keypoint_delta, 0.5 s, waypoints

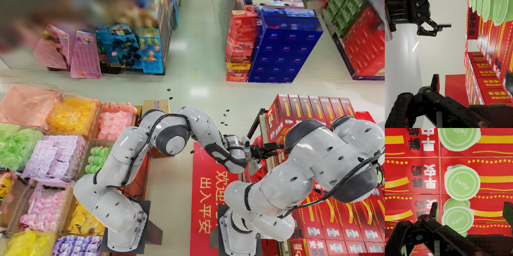R 714 969 376, -1 100 0, 4 0 100, 86. L 467 988 453, 99 0 10, 0 100 0, 88. Camera 1321, 1 86 51, 100 -1 0

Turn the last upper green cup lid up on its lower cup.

R499497501500499494500501503 L499502501500496500500505500
